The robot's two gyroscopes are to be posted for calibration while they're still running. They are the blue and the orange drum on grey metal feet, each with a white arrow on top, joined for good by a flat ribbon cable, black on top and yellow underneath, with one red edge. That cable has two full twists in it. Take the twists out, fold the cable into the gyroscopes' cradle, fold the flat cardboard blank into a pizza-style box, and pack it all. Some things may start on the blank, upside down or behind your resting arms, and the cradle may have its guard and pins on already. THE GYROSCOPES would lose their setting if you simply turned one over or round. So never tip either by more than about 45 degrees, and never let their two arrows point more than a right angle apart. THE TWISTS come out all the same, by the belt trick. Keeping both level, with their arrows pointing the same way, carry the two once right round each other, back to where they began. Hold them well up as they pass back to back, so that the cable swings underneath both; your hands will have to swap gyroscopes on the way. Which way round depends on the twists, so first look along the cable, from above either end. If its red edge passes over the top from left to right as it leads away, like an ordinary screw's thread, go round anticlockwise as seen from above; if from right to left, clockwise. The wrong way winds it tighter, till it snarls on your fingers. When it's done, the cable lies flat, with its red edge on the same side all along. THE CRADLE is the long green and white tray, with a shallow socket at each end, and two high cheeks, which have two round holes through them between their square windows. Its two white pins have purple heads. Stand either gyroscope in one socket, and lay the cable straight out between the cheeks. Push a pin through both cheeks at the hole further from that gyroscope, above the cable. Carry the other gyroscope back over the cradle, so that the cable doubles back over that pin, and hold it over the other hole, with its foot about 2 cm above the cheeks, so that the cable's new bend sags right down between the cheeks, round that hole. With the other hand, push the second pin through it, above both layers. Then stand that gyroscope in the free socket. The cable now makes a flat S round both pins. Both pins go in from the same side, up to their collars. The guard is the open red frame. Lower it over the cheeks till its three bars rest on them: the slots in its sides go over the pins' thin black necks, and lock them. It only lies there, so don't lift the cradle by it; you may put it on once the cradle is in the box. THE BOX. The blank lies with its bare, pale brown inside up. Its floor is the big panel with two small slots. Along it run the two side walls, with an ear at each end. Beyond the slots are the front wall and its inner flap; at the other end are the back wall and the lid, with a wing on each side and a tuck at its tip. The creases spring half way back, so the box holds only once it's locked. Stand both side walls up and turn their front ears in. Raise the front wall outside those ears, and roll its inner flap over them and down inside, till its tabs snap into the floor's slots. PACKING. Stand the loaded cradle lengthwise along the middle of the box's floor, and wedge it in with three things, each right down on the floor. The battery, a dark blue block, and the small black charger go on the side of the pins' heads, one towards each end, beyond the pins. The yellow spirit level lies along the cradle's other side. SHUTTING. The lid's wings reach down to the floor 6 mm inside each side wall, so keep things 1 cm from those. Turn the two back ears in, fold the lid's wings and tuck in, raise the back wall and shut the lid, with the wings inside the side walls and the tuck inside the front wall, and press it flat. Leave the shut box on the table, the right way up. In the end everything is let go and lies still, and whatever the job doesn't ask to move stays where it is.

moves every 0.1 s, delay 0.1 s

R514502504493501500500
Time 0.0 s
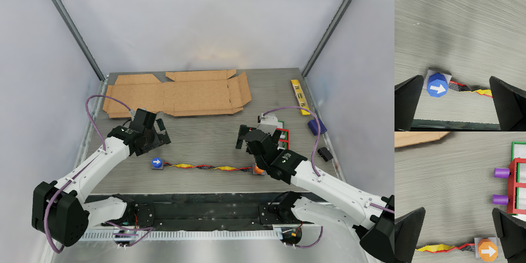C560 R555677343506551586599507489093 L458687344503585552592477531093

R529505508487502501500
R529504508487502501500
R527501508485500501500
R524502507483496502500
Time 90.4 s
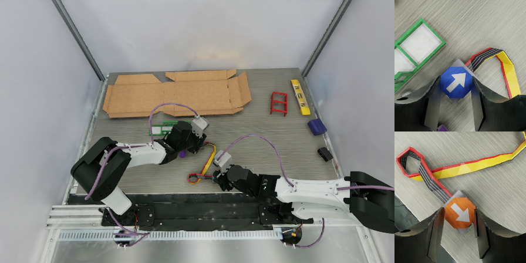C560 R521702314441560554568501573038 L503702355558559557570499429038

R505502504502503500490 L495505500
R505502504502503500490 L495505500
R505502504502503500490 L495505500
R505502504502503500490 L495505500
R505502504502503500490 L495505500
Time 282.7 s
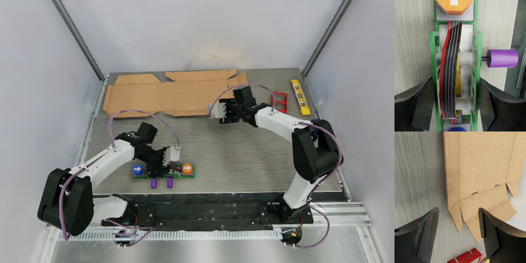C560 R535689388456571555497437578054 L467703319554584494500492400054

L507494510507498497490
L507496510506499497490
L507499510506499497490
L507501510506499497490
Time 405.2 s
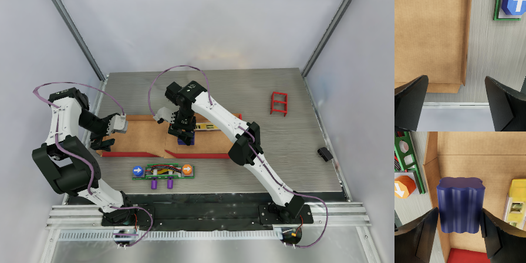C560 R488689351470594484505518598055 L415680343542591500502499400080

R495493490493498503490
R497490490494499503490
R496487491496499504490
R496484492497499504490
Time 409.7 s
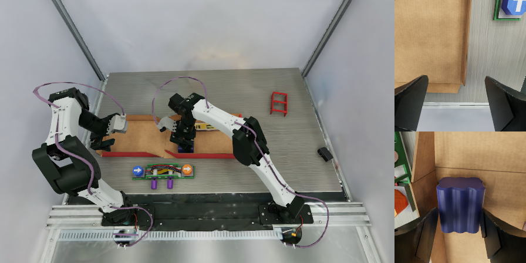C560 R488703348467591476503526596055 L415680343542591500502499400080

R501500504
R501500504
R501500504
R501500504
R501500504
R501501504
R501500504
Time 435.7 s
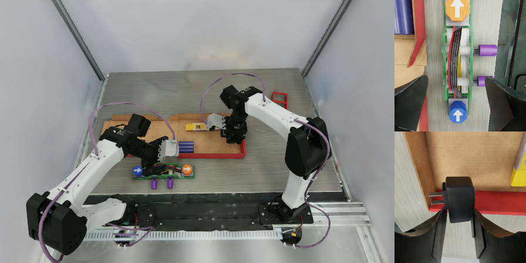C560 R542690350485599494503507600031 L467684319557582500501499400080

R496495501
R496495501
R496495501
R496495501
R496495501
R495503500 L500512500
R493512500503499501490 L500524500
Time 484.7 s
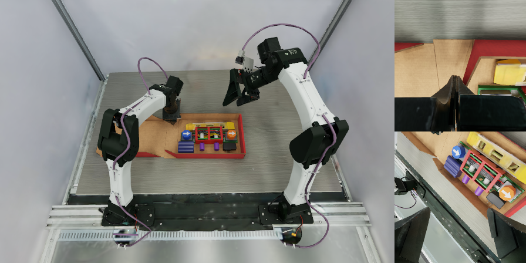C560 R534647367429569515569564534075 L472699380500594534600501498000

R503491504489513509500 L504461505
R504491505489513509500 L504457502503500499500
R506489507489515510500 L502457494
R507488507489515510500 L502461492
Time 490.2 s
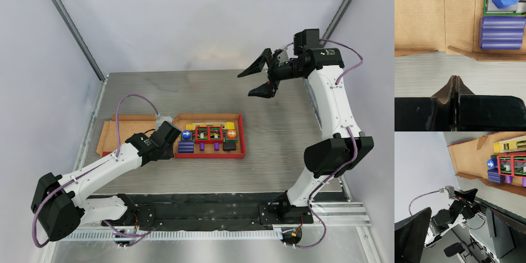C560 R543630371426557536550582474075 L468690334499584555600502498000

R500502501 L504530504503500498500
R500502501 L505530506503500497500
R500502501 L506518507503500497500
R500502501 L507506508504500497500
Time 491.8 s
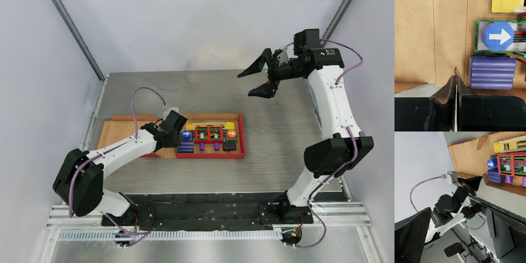C560 R543630371426557536550582474075 L473689351499581558600501500009

L477466495496503499500
L464480494495503500506
L457488494495503500507
L456492495496504500513
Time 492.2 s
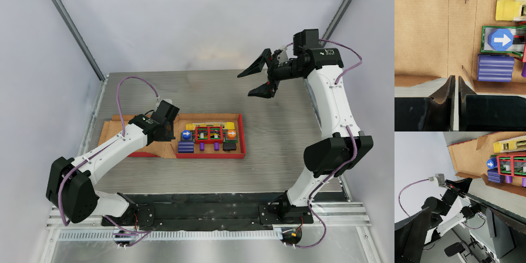C560 R543630372426557536550582474075 L464681352497582558600501503008

L458497493495506500510
L458500493494507500506
L458500494495507499509
L459500494496508499509
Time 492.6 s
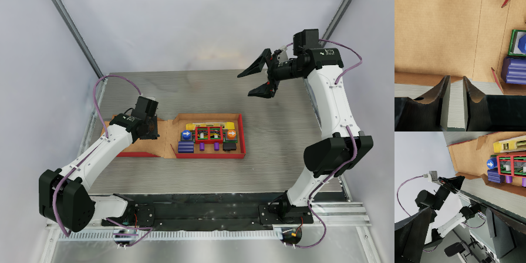C560 R543630372426557536550582474075 L449681353495584555600503505019

L460499494496508498506
L461498495497509498509
L461498496497509498509
L462498496497509498506
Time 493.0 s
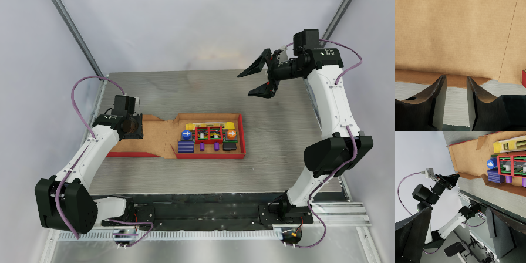C560 R543630372426557536550582474075 L433682353493585552600504506033

L463498497497509498509
L464498498497509498509
L464498500498509497506
L464496503499509497509
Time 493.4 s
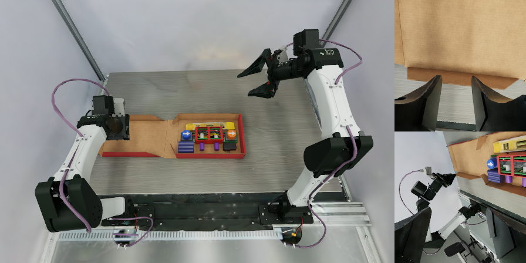C560 R543630372426557536550582474075 L418684351493588547600505506041

L463491507500509497509
L463489509501509498506
L463492509502509498506
L464497507502509497506
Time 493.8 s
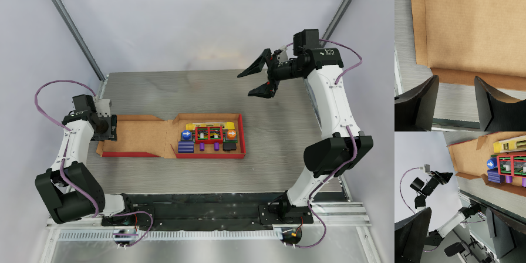C560 R543630372426557536550582474075 L404685351492589544600506506051

L467499507502509497505
L479496508503508497500
L485498510504508497500
L489498510505508497500
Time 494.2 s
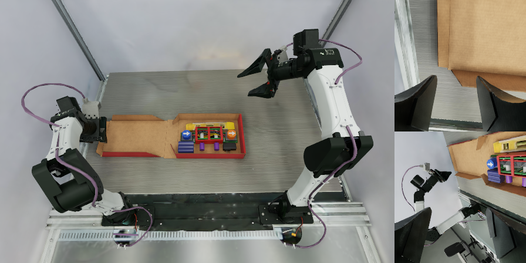C560 R543630372426557536550582474075 L394689350494591541600505504055

L488500511506506497500
L487499511506505498500
L489497513507505499500
L492496512507505498500
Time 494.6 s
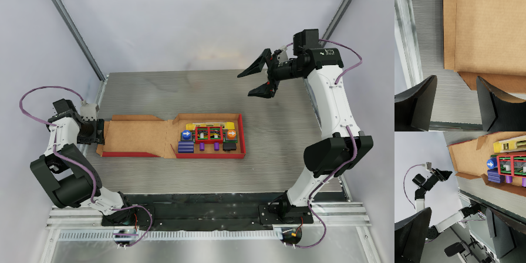C560 R543630372426557536550582474075 L391692350495591541600505502055

L493497511507505498500
L493497510506504498500
L494498510506504497500
L495499509505504497500
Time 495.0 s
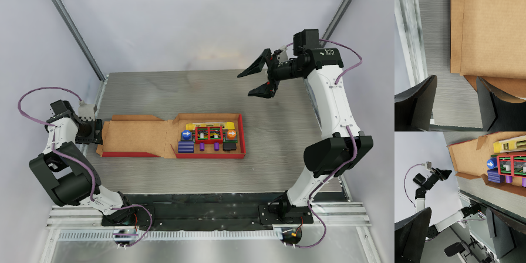C560 R543630372426557536550582474075 L388693351494591542600505502055

L497497509505504497500
L499495509505504497500
L501493509506504497500
L501492509506504497500
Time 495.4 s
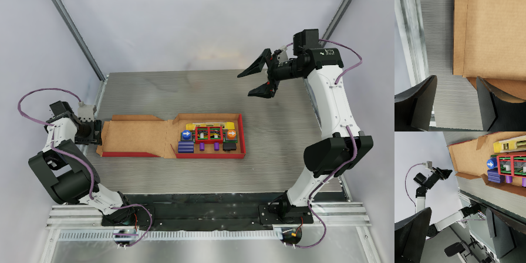C560 R543630372426557536550582474075 L387694351495591542600505502055

L501492508505504497500
L501493508505504497500
L502493507505504497500
L502493507505504497500
L502493507505503497500
L502493507505503497500
L502493507505503497500
L502493507505503497500
L502493507505503497500
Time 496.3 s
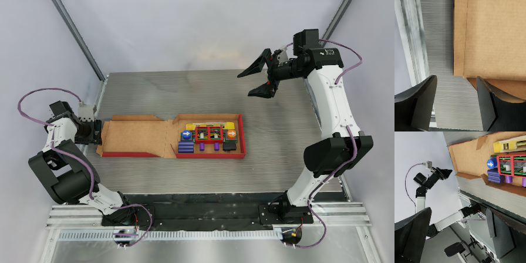C560 R543630372426557536550582474075 L387694351495591542600505501055

L501493507505503497500
L501493506504503498500
L500493506503502499500
L499494505
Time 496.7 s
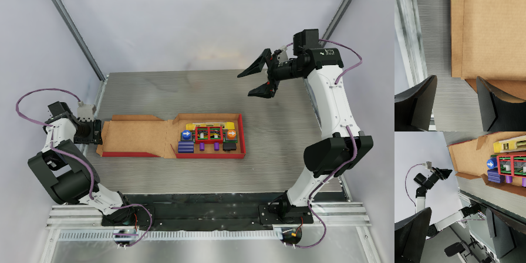C560 R543630372426557536550582474075 L388694352498590544600502499055

L499494505
L499494505
L498494504
L498494504
L498494504
L498494504
L498494504
L499495504
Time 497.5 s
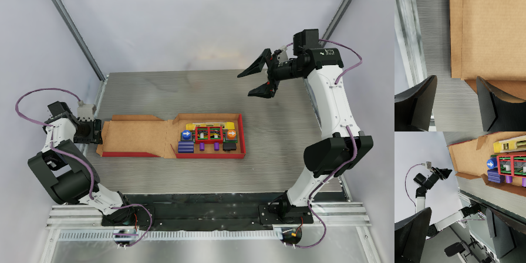C560 R543630372426557536550582474075 L387693353499589546600502499055

L500497502
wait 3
L501511499
L500522498
L500530498
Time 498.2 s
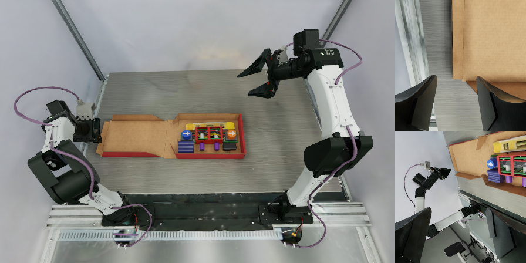C560 R543630372426557536550582474075 L387692354498588547600503498055

L502536495
L503535494
L502531496
L501522498
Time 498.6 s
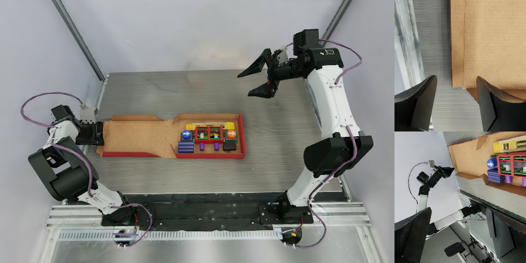C560 R543630372426557536550582474075 L387701353499589546600502498055

L501521497
L502520496
L503522495
L504521494
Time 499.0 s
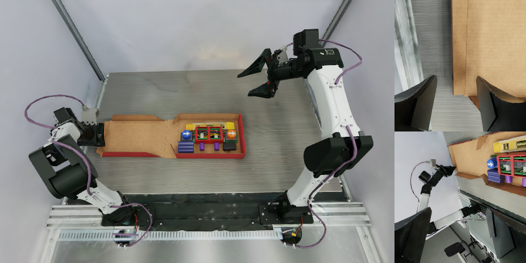C560 R543630372426557536550582474075 L386704354498588547600503498055

L504517494
L504512494
L504511493
L505511493
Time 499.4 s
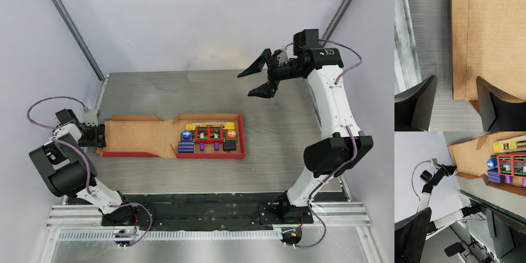C560 R543630372426557536550582474075 L386705355498588548600503498055

L507511492498500499485
L508511492498500499485
L509511491498500499474
L510510492498500499484
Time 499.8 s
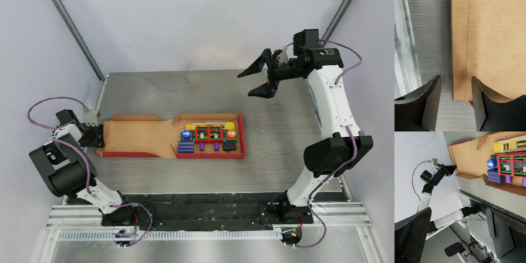C560 R543630372426557536550582474075 L386706354498588547600503498036

L509508493498500499481
L509506494498499499490
L509505494498499499486
L510504494498499499492
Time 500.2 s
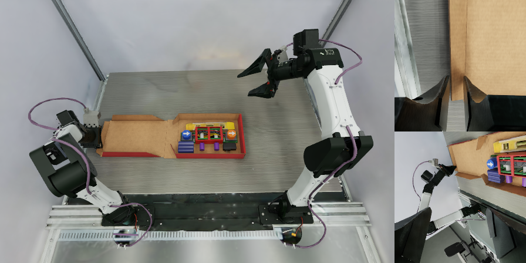C560 R543630372426557536550582474075 L386707354498588547600503498015

L511504494498500499485
L514503494499500498490
L514504494498500498491
L514504494498500498491
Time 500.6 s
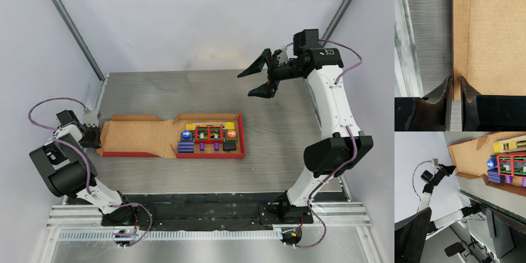C560 R543630372426557536550582474075 L386706354497588547600505499009

L513505494
L513505494
L513505494
L513505494
L513505494
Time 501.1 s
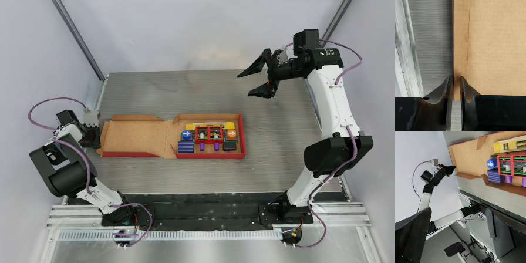C560 R543630372426557536550582474075 L386706354496588547600505499009

L513505494
L512506494498500497492
L511506494498499496493
L511507494498499495493
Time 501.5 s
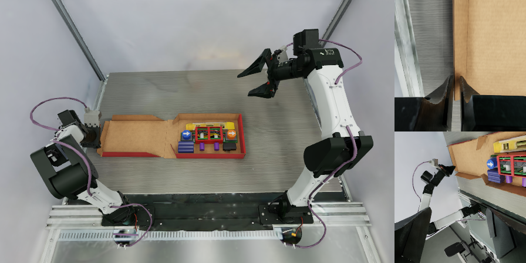C560 R543630372426557536550582474075 L386706354494588548600507498008

L511507494498499495493
L511507494498499495493
L511507494497500495493
L511507494497500495493
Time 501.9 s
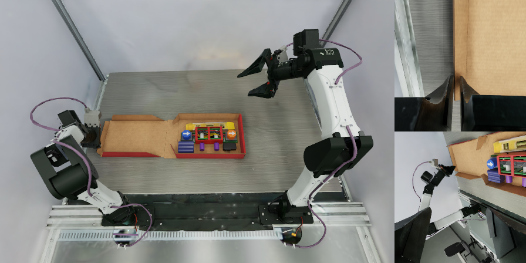C560 R543630372426557536550582474075 L386706354494587548600507499008

L511507494497500495493
L511504494497500495514
L512501494497500495500
L512499494497500495510
L508495495498499497500
L507495495498499497500
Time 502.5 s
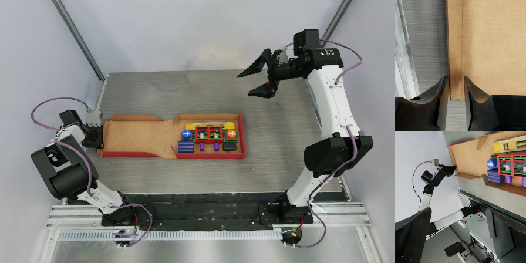C560 R543630372426557536550582474075 L388706354496588547600506498020

L507496494498499497500
L508496495498499497500
L509497495498499497500
L509500495498499497500
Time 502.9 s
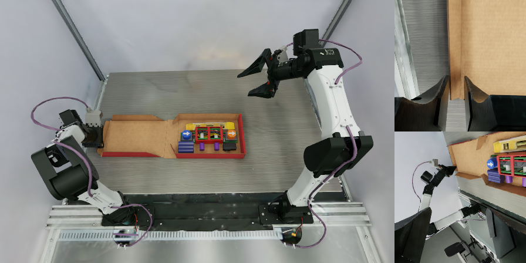C560 R543630372426557536550582474075 L389705354496588547600506498020

L508502495498499497500
L506505495498499497500
L506507495498500497500
L506507495498500497500
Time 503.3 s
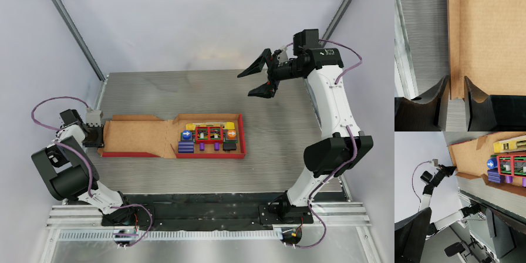C560 R543630372426557536550582474075 L389705354496588547600505499019

L506506495498500497500
L506506495498500497500
L506506495498500497500
L506506494498500497500
L506506494498500497500
L506506495498500497500
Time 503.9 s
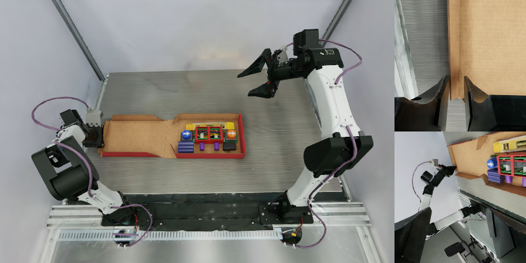C560 R543630372426557536550582474075 L389705354496588548600506499019

L506505494498500497500
L506505494498500497500
L506505494498500497500
L506505494498500497500
L506505494498500497500
L506505494498500497500
L506504495498500497500
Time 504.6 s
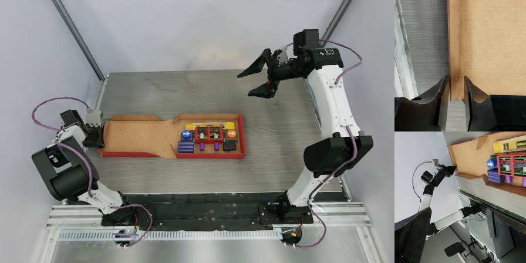C560 R543630372426557536550582474075 L389706354496588548600505499019

L505503495498500497500
L504502496498500498500
L504502496498500498500
L504502496498500498500
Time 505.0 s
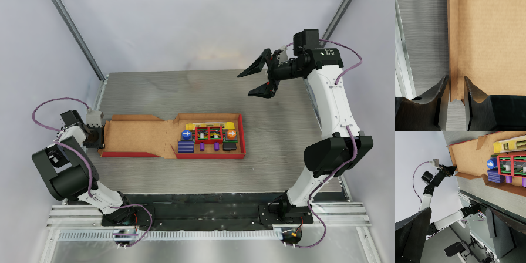C560 R543630372426557536550582474075 L389706354496588548600505499019

L504502496498500498500
L504502496498500498500
L504502496498500498500
L504502496
L503502498
L503502498
L503502498
L503502498
L503502498
L503502498499500498495
L503503498499500498495
L502503498499500498492
L501503499499501499495
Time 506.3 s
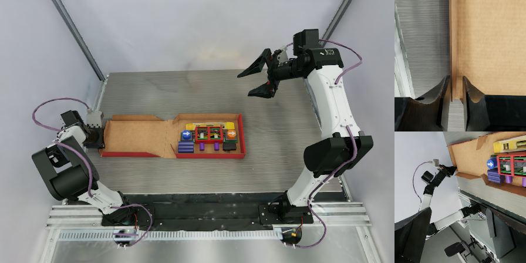C560 R543630372426557536550582474075 L390706353497588547600504499014

L500502500500501500494
L499502500
L498501500500501500490
L498501501500501500492
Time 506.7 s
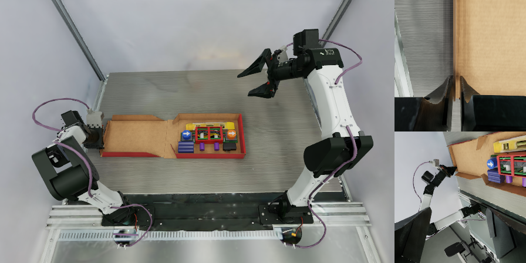C560 R543630372426557536550582474075 L390706353496589546600504500003

hold
hold
hold
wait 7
L502489501505501505507
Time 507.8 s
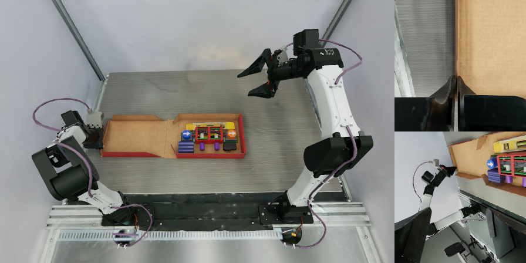C560 R543630372426557536550582474075 L390706353496589546600505499002

R499500499 L505477501510503511500
R499500499 L508466501514504517500
R498500499 L508456505517505522500
R497499500 L506452510519505524500
